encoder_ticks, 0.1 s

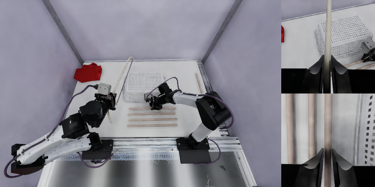R joints 31 97 49 -17 -37 -51, 250 -57 38, -1 70 -71, 100 1 -1, 14. L joints -62 38 48 -25 -45 -9, 207 159 315, 94 -29 -18, -29 -96 0, 11. Camera -114 14 860, 51 1 -86, -1 -100 -2
2401,3153,2606,1859,1627,1469,14,1342,2480,2599,1767,1540,1946,11

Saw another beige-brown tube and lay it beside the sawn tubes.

2400,3185,2582,1912,1628,1469,0,1342,2480,2599,1767,1540,1946,0
